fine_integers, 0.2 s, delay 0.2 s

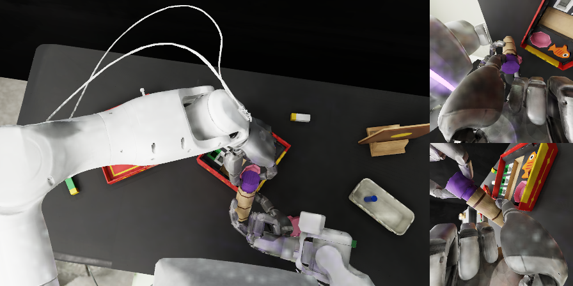R 309 -19 151, 81 55 -20, 49 -82 -29, 36, tips -51 -72 197, -49 -120 198, -26 -77 96, -8 -80 90, 10 -87 79. L 350 -12 208, -43 5 -90, 47 -84 -27, 36, tips -48 74 194, -48 120 196, -25 79 99, -6 81 93, 14 87 84. Camera 257 46 1030, 19 3 -98, 18 -98 0
30870,-1914,15059,-20613,-3104,-15295,3641,-5086,-7231,19685,-4881,-11963,19773,-2645,-7707,9565,-839,-8026,9015,980,-8656,7912,35043,-1153,20839,-27947,-8058,6049,3630,-4831,7379,19442,-4820,11999,19582,-2467,7923,9858,-552,8108,9315,1381,8682,8357

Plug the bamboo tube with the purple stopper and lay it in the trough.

30873,-1903,15089,-20625,-3110,-15293,0,-5090,-7196,19698,-4871,-11941,19768,-2647,-7710,9561,-832,-8015,9027,979,-8656,7912,34849,-1150,20479,-27946,-8057,6049,0,-4830,7374,19444,-4819,11997,19581,-2468,7923,9858,-554,8109,9313,1380,8682,8356
